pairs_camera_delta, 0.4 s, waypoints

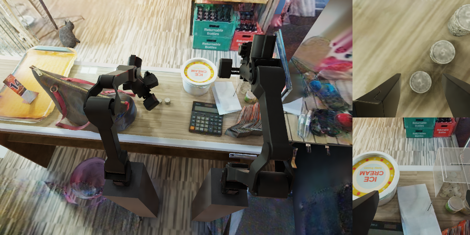R 233 -179 733, 4 -34 94, 100 7 -2, 86. L -121 -94 979, 34 29 89, 51 74 -44, 39. Camera 833, 1 -50 -87

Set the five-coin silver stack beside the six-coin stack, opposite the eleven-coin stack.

R: position x=+0 y=+0 z=+0 rotation rx=+0.0 ry=-0.1 rz=+0.0 | L: position x=+0 y=-31 z=-54 rotation rx=+0.1 ry=+0.5 rz=-0.1 grip=+40
